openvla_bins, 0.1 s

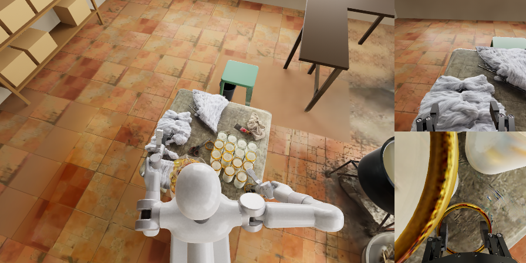R 366 395 1398, -17 23 96, 86 -44 26, 45. L -212 -2 1390, 14 -72 68, 99 11 -9, 71. Camera 1454, -1 -49 -87

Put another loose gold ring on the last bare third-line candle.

131 120 117 128 128 129 197 128 128 128 128 128 128 255
